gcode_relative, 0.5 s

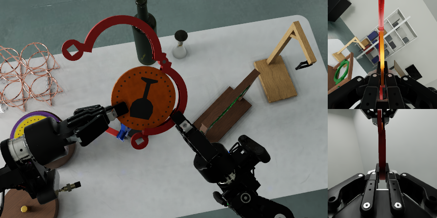R 367 -16 410, 62 49 62, -58 -24 78, 13. L 385 87 453, 29 -96 0, -59 -18 79, 7. Camera 202 34 1011, 29 -4 -96, -14 -99 0

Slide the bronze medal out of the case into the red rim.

T1 G91 G1 X0.1 Y-0.1 Z-0.1 A0.1 B0.1 C-0.1 S0.0
T2 G91 G1 X-2.1 Y-11.5 Z-5.3 A0.0 B-0.1 C0.1 S0.0
